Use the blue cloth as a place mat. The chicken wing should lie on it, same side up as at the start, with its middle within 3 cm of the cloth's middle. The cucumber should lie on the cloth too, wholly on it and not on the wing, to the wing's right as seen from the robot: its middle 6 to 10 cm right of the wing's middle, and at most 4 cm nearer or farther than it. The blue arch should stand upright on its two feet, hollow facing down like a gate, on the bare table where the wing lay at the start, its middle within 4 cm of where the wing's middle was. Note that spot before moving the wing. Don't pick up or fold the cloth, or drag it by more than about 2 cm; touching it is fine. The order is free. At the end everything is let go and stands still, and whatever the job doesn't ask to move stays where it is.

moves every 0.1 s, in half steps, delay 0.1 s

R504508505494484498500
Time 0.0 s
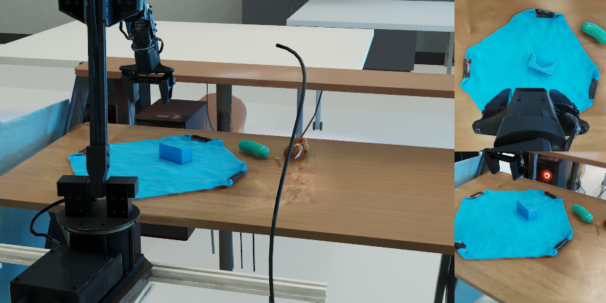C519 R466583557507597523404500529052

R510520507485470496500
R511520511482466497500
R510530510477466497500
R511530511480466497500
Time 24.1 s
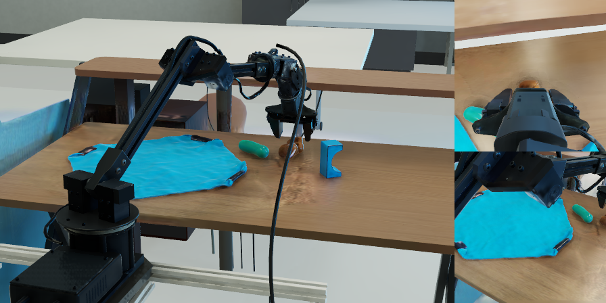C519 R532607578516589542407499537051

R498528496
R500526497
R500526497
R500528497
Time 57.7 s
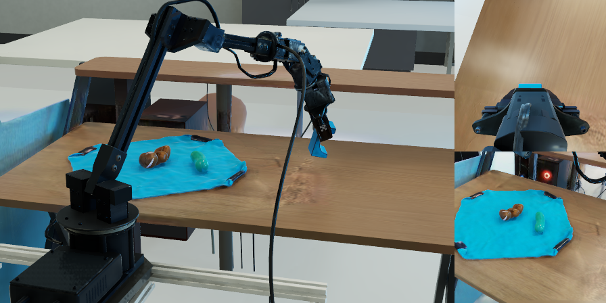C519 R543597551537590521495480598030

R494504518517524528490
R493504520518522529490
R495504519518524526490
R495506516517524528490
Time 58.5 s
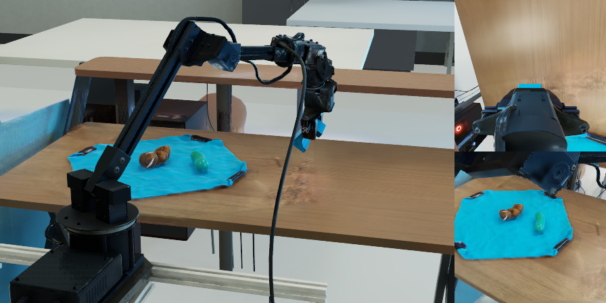C519 R539599560508593535538464585030

R494506518517522531490
R497506518517524528490
R494508518517524528490
R494506518517522528490
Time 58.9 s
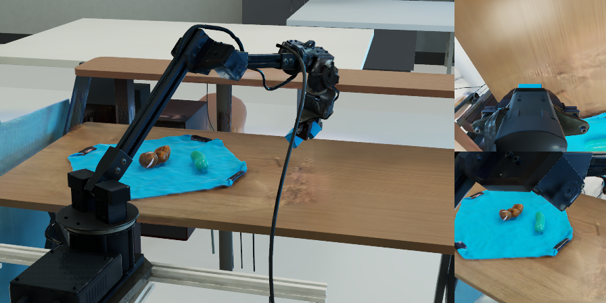C519 R537600563495589545559466573030

R494506518517522528490
R497506518519524527490
R495510516519524527490
R498512516517526528490
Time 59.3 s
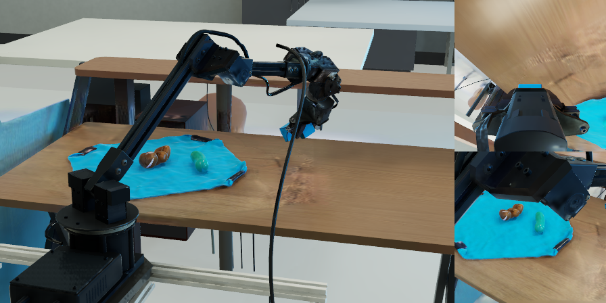C519 R535600568485580558575471559030

R495518514514526531490
R497520510515524529490
R497518510517524528490
R500520507515526529490
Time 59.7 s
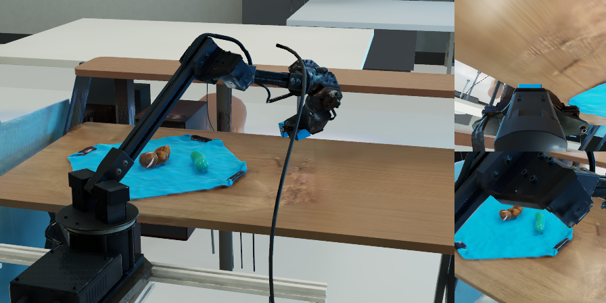C519 R534603571480569570588482543030

R499524504515526529490
R502532501511520521490
R502542497506514515490
R506534495504508508490
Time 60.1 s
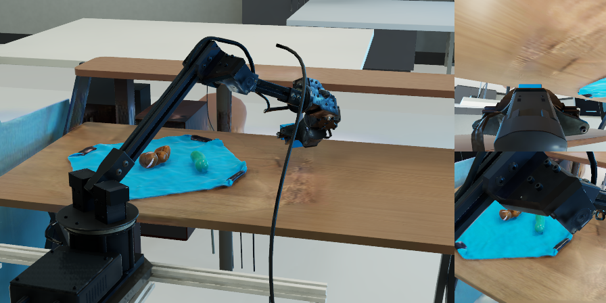C519 R533607573479558578596496529030

R507528490
R508516493
R507504498
R507502498501504498523
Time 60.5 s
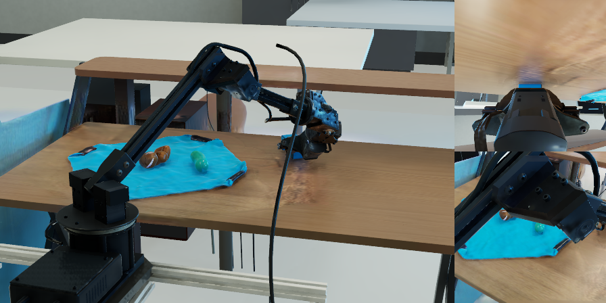C519 R534612572479558579596498527030

R504498498501502498523
R503498500503502500517
hold
hold
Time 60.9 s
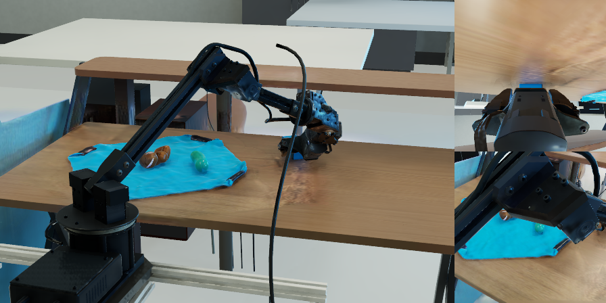C519 R534612572479557579596498527051

hold
hold
R504474498
R503446500
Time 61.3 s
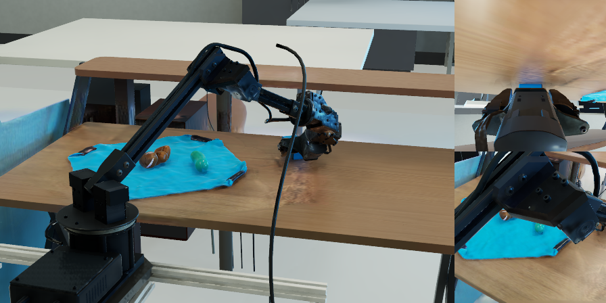C519 R534612572479557579596498527051

R494420488
R486394479
R475406461
R469428446
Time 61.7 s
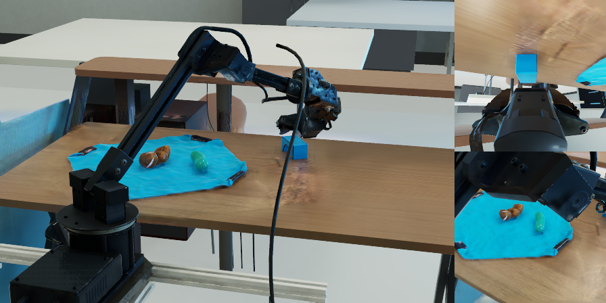C519 R532598569480557580597499525051

R480460464
R493482490
R496494502
R494496501
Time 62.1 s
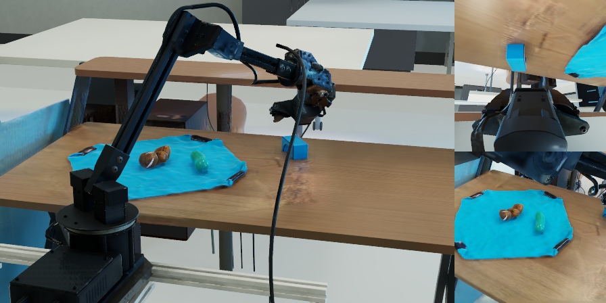C519 R530593563481557580597499524051

R497496500
R497496500
R496494502
R496496502
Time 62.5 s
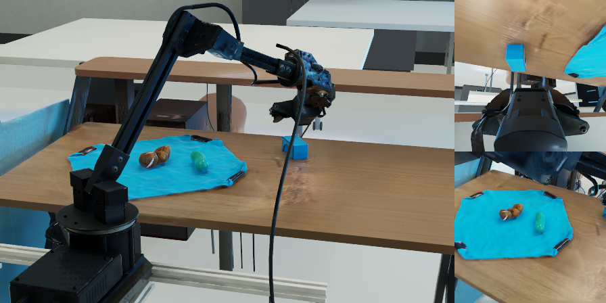C519 R529593563481557580597499524051

R496496502
R496496502
R497496500
R497496500
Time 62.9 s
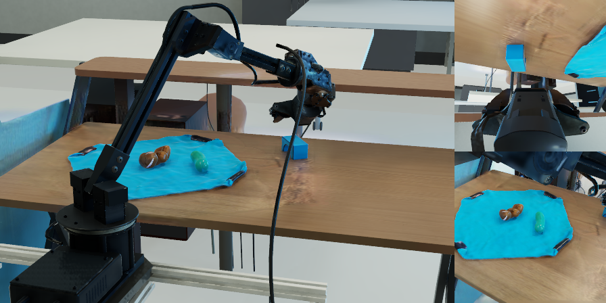C519 R529593563481557580597499524051

R497496500
R497494500
R499496502
R497496500
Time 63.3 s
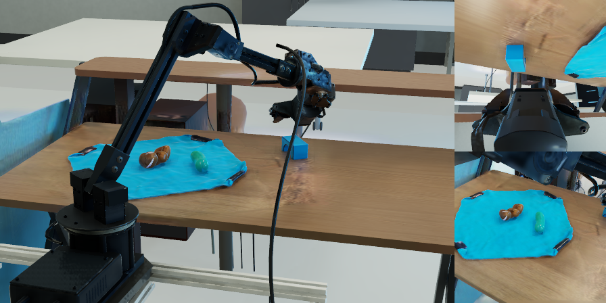C519 R529593563481557580597499525051

R497494500
R499494502
R496496502
R499494502
R496496502
R496496502
R499494502
R497496500
R497496500
R499496502
R498494503
R497496500
R496494502
R497496500
R497496500
R499494502
R499494502
R496496502
R497496500
R497496500
R499494502
done
